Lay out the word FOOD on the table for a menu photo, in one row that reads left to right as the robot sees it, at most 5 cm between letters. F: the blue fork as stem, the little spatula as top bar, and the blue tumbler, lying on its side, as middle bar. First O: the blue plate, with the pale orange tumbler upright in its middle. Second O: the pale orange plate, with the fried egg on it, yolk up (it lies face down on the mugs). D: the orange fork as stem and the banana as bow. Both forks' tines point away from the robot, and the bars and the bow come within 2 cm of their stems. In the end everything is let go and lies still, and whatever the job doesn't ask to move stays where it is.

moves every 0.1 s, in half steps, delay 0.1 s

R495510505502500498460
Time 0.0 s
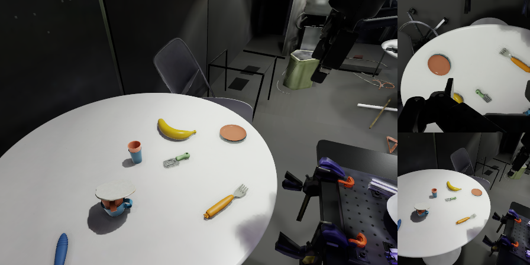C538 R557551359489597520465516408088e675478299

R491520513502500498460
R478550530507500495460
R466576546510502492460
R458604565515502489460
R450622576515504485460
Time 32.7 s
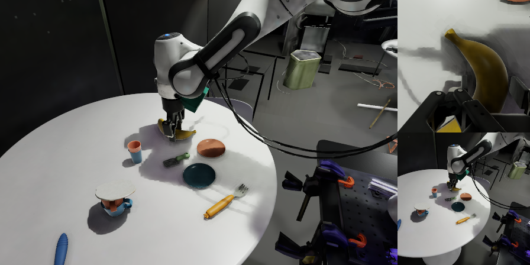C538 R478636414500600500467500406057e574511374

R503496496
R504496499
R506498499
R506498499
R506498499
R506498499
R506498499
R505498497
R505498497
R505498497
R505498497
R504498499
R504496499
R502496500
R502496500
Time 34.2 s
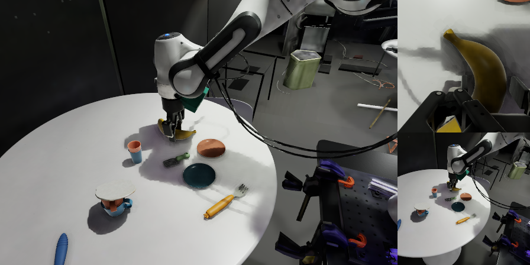C538 R478635414500600499467500406057e574511374

hold
R502500500500500500460
R502500500500500500460
R500502500500500500460
R500500500500500500460
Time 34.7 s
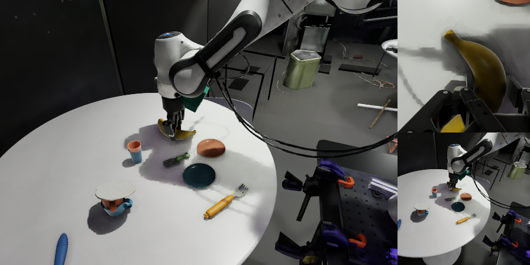C538 R478635414500600500467500406039e574511374

R500502500500500500462
R500502500500500500463
R500502500500500500463
R500502500500500500463
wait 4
R500494500
R500486500
R502470502500506500490
R505454505500514500490
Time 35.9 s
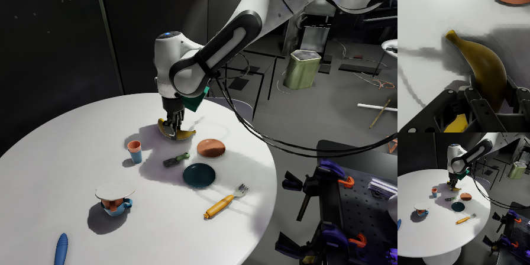C538 R478634414500600500467500406037e575509374

R516452509500536500490
R528456514500556500490
R539470518498576500490
R545482521498588500490
R547490522498596500490
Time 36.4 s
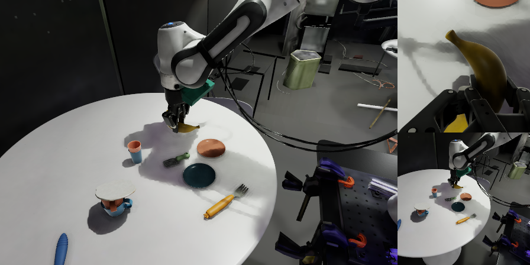C538 R483629418501600500438501421037e577505373

R542492523500598502490
R536492522502600502490
R534492521502600502490
R533490521502600502490
R533490521501600504490
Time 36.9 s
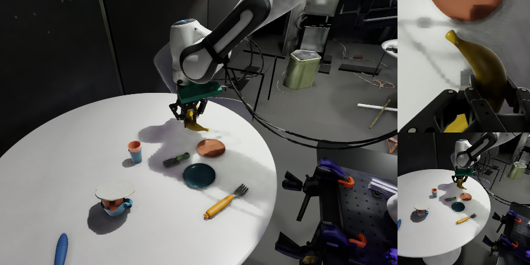C538 R493628424502600499402502479037e578500371

R533492521501600504490
R533492521501600504490
R533492521502600502490
R531492520504600503490
R529492520504598503490
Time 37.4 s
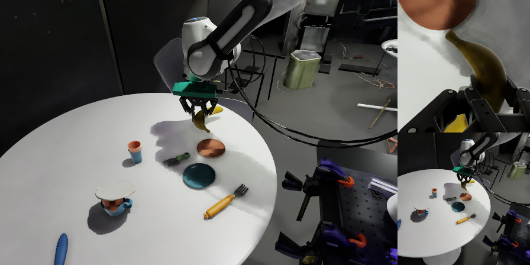C538 R502628430502600500409502541037e578497368

R527492520503598505490
R527492520501598504490
R529492520501600504490
R529494520501600504490
R527494520503598505490
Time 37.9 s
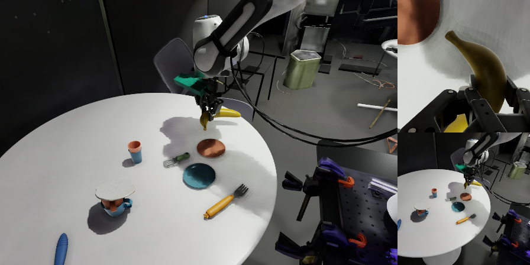C538 R509628435502600499446502584037e578496366

R525494519503598505490
R525494519503598505490
R521500517501590504490
R515508515501580504490
R504520509501558504490
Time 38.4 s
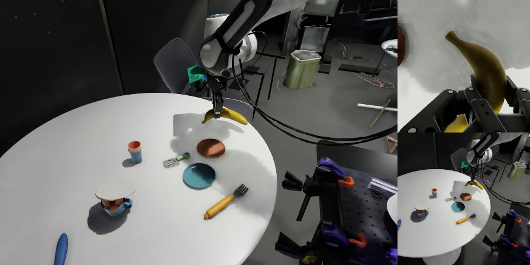C538 R518628440502600499502501600037e578495365

R495532505503540505490
R485536501503524505490
R480538500503512505490
R477532502501506504490
R475524503
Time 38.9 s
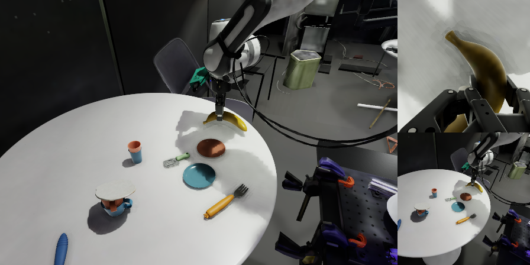C538 R520633439502600499518501598037e577496365

R474516505
R472510507
R472508507
R472508509
R476508507
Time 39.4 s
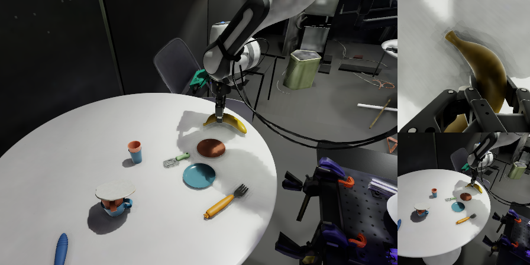C538 R519634439501600499519501598037e576497365

R482508507
R489506506
R495504505
R500500502
hold
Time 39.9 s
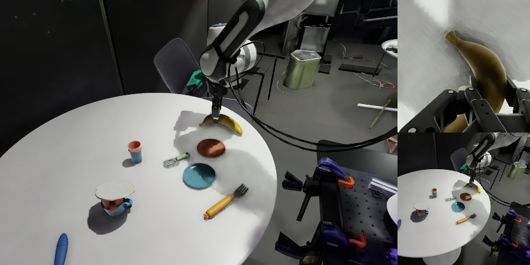C538 R517635440500600500520500598037e575499366

R502496498
R502498498
R503498496
R503498496
R503498496
R503498496
R503498496
R503498496
R503498496
R503498496
R503498496
R503498496
R503498496
R503498496
R502498498
R502496498500500500519
R502498498500500500519
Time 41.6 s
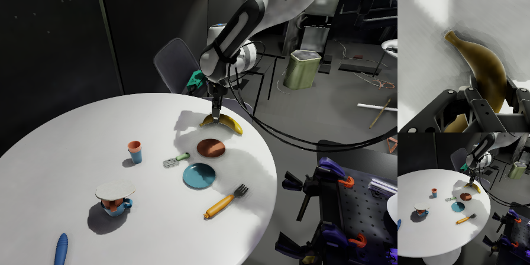C538 R517635440500600500519500598040e575499366

R500498498500500500519
R500498498500500500513
hold
hold
hold
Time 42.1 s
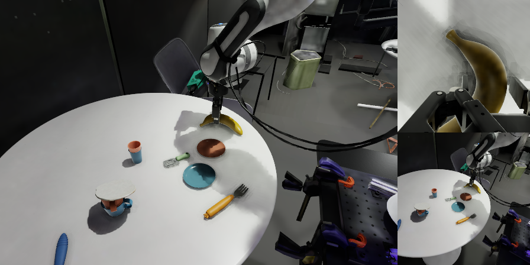C538 R517634440500600500519500598056e575497365

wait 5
R500490500
R500480502
R495458497
R490438490500496498500
R469430469500488498511
R452430454500480498511
R430446433501468496509
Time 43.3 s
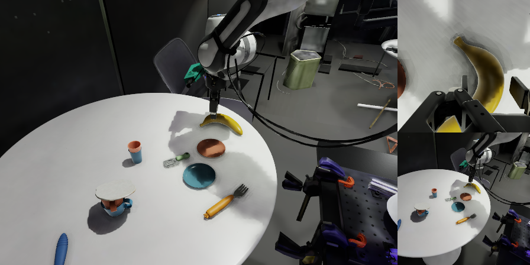C538 R512625437498600500515501599066e575494362

R414464421501462494500
R403476415501458494500
R395484415501456494500
R391484423501454496500
R390484429503454496500
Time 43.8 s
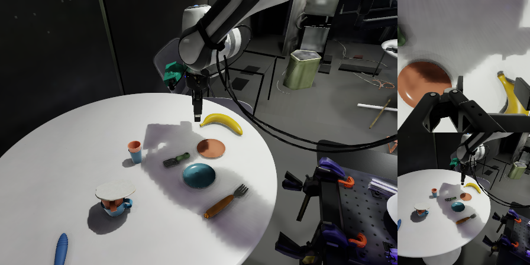C538 R493619418499600499489501599066e572492354

R387486434503454496500
R384492436503456495500
R382496435503456495500
R380500437505456495500
R378500439505456497500
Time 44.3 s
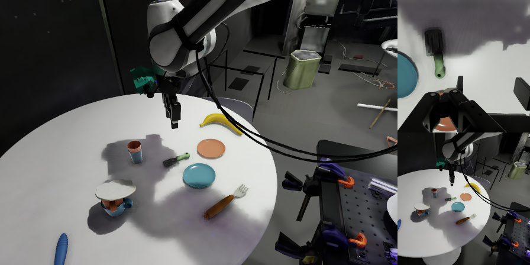C538 R470613399499600498459501591066e566496349

R376500438505456497500
R382502446505458497500
R389502453505462497500
R414508472505472497500
R433512490505480497500
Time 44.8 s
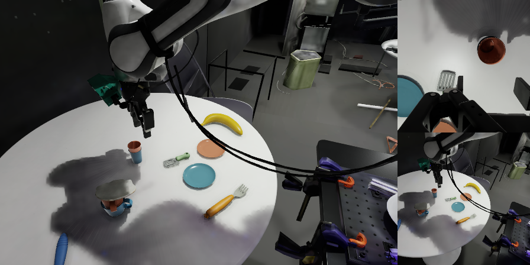C538 R453610385499600498439501579066e560504345

R459516510505488497500
R476516520505494497500
R487516524
R491514523
R494514521
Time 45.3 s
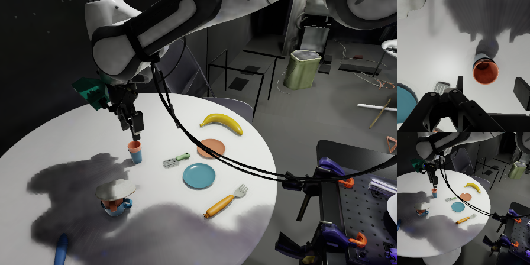C538 R448610383499600499435501576066e557510345

R496514522
R494512517
R494506511
R495500505
R496496499
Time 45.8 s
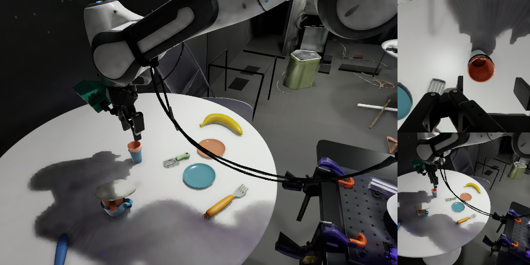C538 R448612386501600500434500575066e556513346

R498494498
R501496496
hold
hold
R504500499
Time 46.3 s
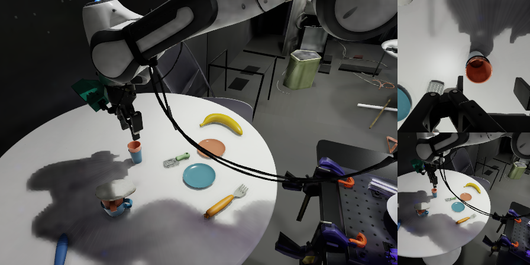C538 R447612386500600500435500576066e556513346

R504500499
R504500499
R504500499
R504500499
R504500499
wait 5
R503508496
R503518495
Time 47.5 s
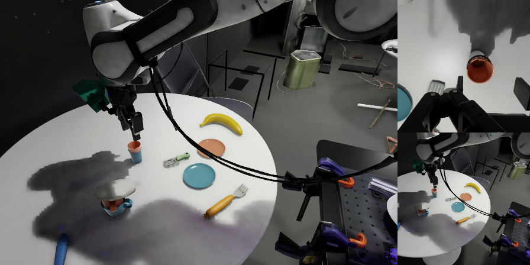C538 R448612386501600500435501576066e556513346

R504532493
R500538492
R497538493
R495536497
R492532498
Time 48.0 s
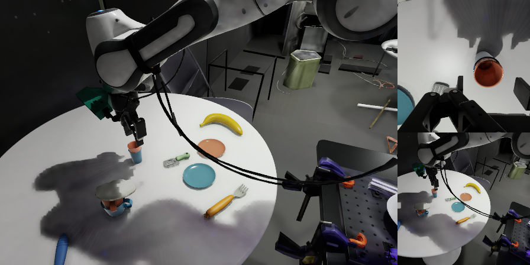C538 R450617384502600500435502576066e556513346

R489528502
R487528502
R485528503
R485530503
R485528503
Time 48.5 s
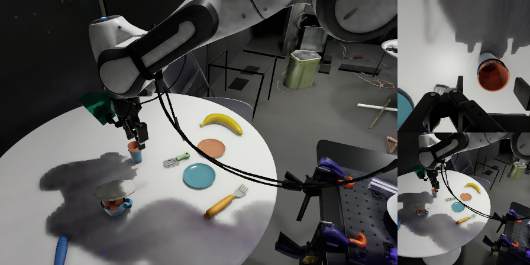C538 R451620384502600500435502576066e556514346

R485522503
R483518503
R483514503
R483512505
R483512505
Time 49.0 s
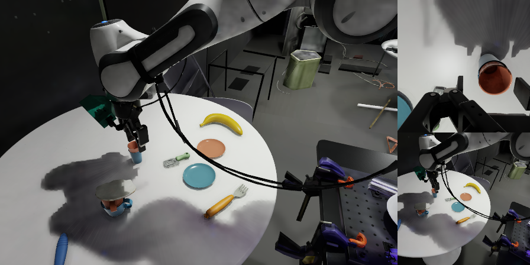C538 R451622384502600500435501576066e555514346

R485512503
R487508503
R491504504
R493500503
R495498503
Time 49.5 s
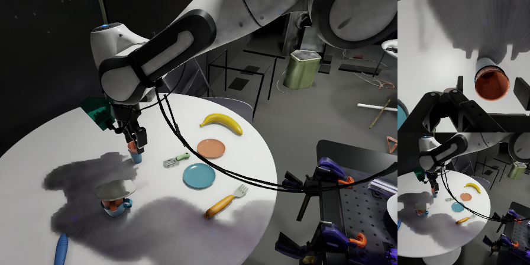C538 R449623384500600500435500576066e555516346

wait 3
R504500499
R504500499
R504500499
R504500499
R505500497
R505500497
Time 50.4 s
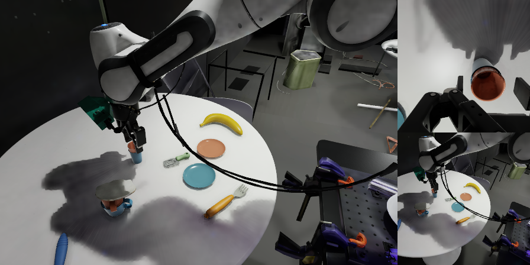C538 R448623384500600501435500576066e555517346

R503500496
R503498496
R502498498
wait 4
R500498498498500500460
R500498498498500500460
R500498500500500500460
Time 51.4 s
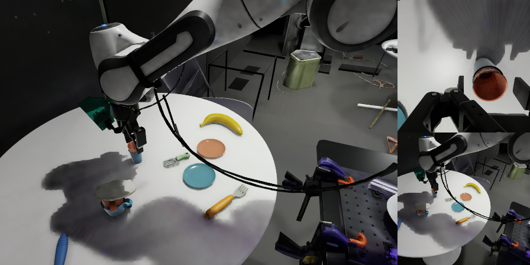C538 R449623384501600500435500576051e555517346

R500498500500500500460
R500498502500500500460
R500498500500500500460
R500498500500500500460
R500498500500500500460
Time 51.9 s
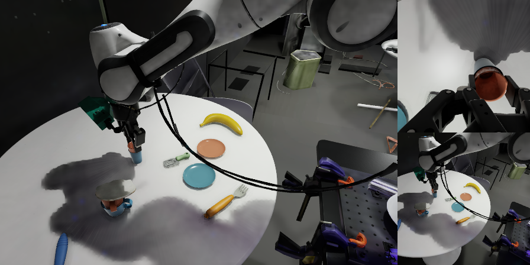C538 R449623384501600500435500576041e555516346

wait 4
R500492500
R500484500
R500462500
R502442500
R506424499
R511414496
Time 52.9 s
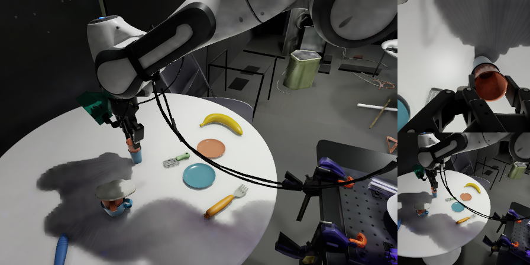C538 R448617384501600500435500576041e556513346

R537432487
R564456476
R592488468
R606508462
R612520459
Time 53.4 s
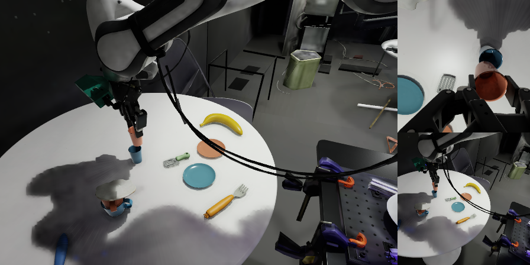C538 R455608382502600500435501576041e561502344

R590516467
R590514467
R591512465
R599514463
R580510469
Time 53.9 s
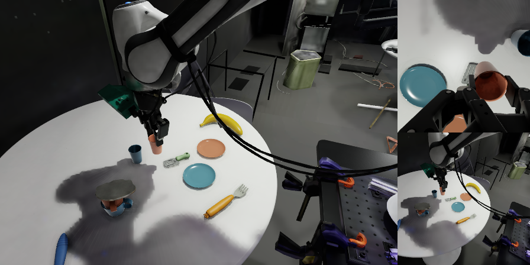C538 R470612377503600499436502577041e568491341

R582510468501496504490
R584510466501496506490
R593514462501496506490
R574508468501496506490
R571510470501496504490
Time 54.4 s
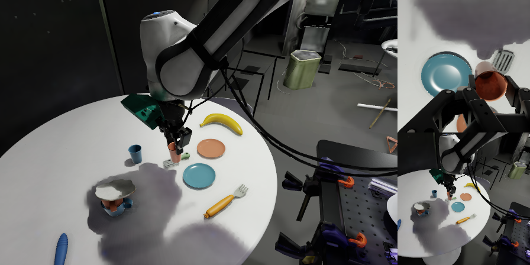C538 R486616372503600499436503577041e574483338

R563512472501496506490
R559516473503496507490
R549516477503496507490
R537516481503494507490
R524516484501494506490
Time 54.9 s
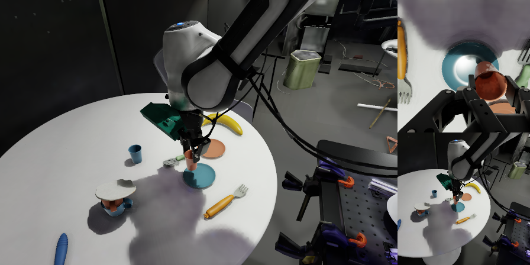C538 R495620369503600499437502577041e578479337

R515514489501494506490
R510514492501494504490
R506514493501496504490
R501512494503496507490
R497514495503496507490
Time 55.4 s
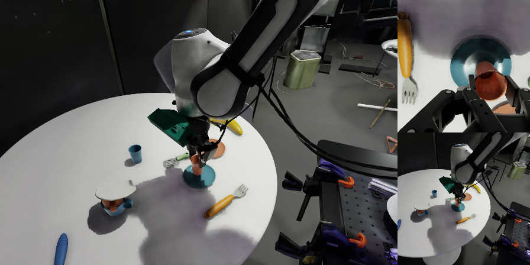C538 R498623368503600499437503577041e578479337

R495518495503494507490
R495516495501494504490
R493514496501496504490
R490510498501496504490
R488508498501494506490
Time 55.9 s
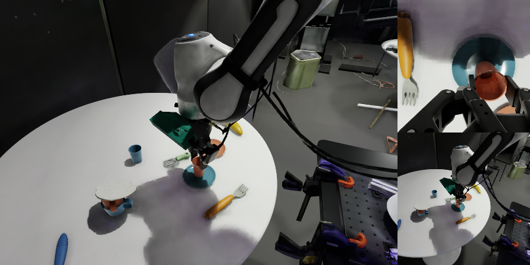C538 R499624367503600499437503577041e578479337

R488508498503494507490
R488508498503494505490
R493508496
R496506497
hold
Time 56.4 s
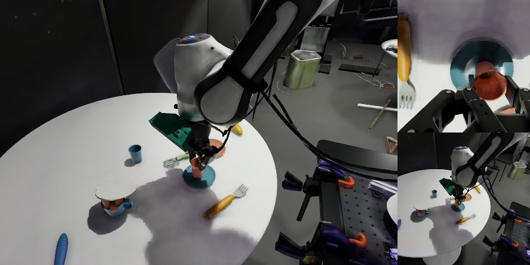C538 R498625367501600500435501576041e577480337

hold
hold
hold
hold
hold
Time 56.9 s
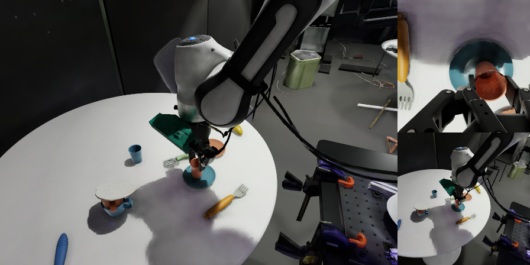C538 R497625367501600500435500576041e577480337

hold
R500498500500500500522
R500498500500500500522
R502498500500500500522
R500498500500500500516
R500498500500500500507
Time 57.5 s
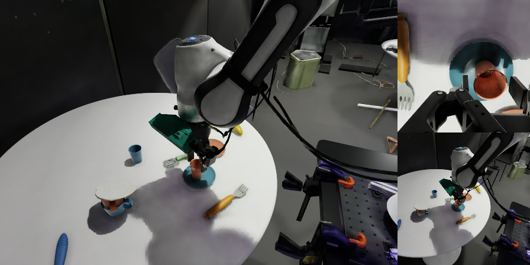C538 R497625367501600500435500576063e577480337

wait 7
R502488500
R502478500
R505452495
R511432488
R530436461498502498484
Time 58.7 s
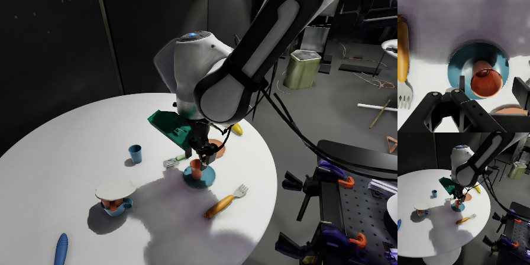C538 R496621367499600500435499576063e579478335

R546446436498504498484
R567484403499506496485
R579516381499506496495
R580536377500508498500
R574544384500508500500
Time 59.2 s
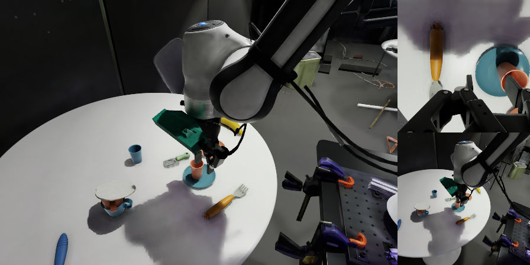C538 R505618352501600500435501576046e586472330

R558534414500508500500
R543520439500506500500
R522506470
R511496486
R503494495
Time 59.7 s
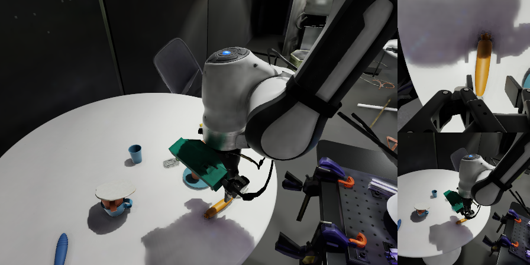C538 R513624340502600499437501577046e587471327

R501494496
R501496496
R501496496
R501496496
R501498496
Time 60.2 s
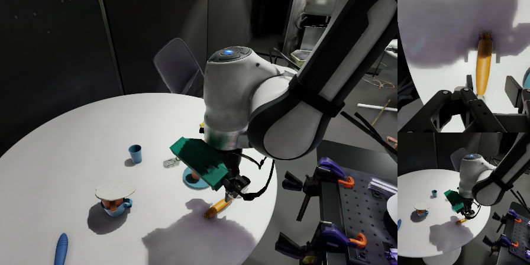C538 R513623340501600499438501578046e588471327

hold
hold
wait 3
R501512504
R503524507
R505540507
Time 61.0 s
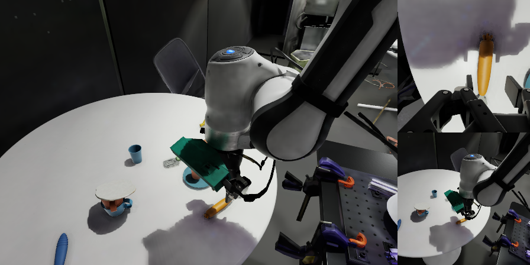C538 R514624340500600500438500579046e587471327

R503550507
R501554506
R499552506
R497546505
R495536505
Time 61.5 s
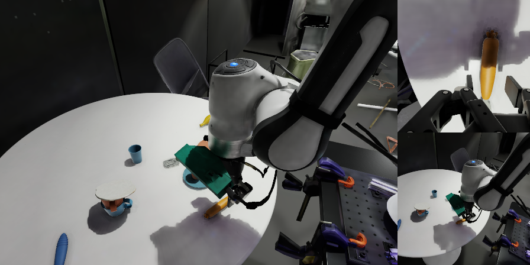C538 R515630340500600500438500579046e584473327

R493532505
R491530504
R489532504
R489532504
R489528504
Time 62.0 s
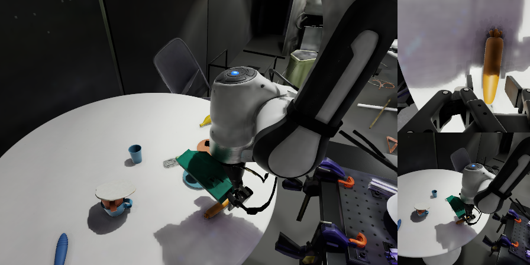C538 R516633340500600500438500579046e582475328

R487524503
R487518503
R487516503
R487514503
R489514504
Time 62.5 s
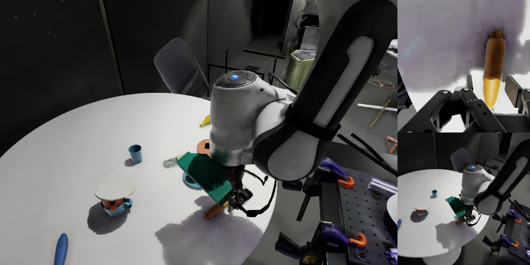C538 R515634340500600500438500579046e580476328

R489514504
R493512503
R496508501
hold
hold
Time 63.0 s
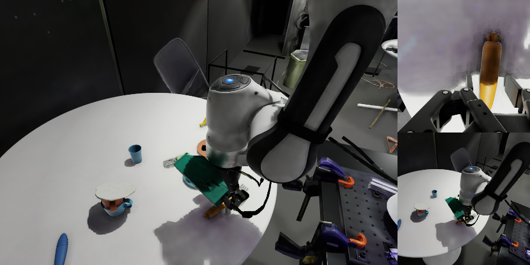C538 R514636341501600500438501578046e578477328

R500496498
R502496498
R502496498
R502496498
R502496498
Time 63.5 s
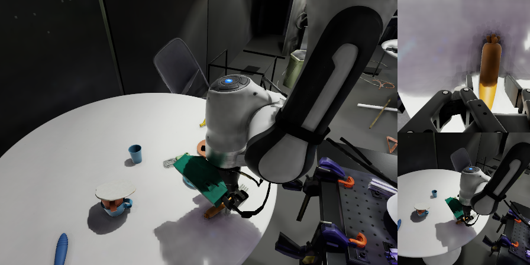C538 R514636341501600500438501578046e578478328

R502496500
R502496500
R502496500
R502496500
R502496500
R502496500
R504496501
R504496499
R504498499
R506500499
R504500499
R504500499502500500460
R502500500502500500460
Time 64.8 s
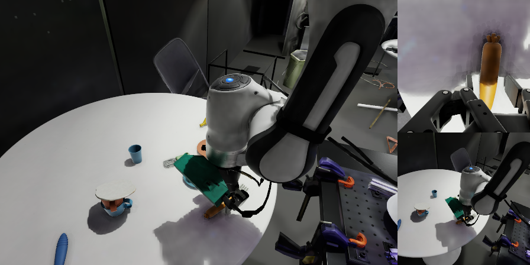C538 R514636341501600499438501578040e578477328

R500500500502500500460
R498500502502500500465
R498500502502500500474
R499500504502500500479
R499500504502500502479
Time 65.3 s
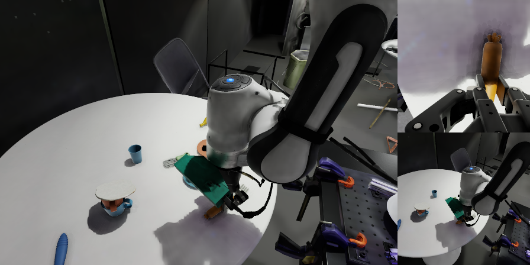C538 R514636340501600500438501578021e579477328

R499500504500500502479
hold
hold
hold
hold
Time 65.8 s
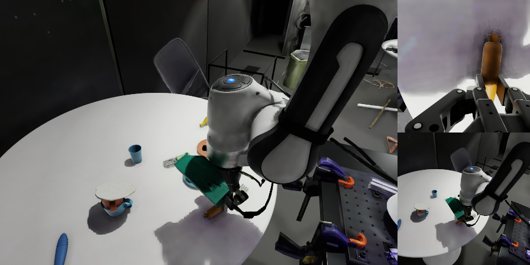C538 R514636341500600500438500578021e579477328

R500492500
R500484500
R500468508500490500490
R503454517500482498490
R507456546500460498490
